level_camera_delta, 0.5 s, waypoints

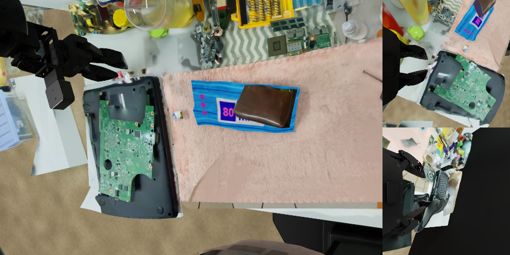R 255 598 72, -34 57 75, 91 0 41, 92. L -677 812 -1, 14 97 -22, -86 1 -50, 33. Camera 849, -50 85 -13, 86 51 0

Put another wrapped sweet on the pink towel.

L496507503500500502499
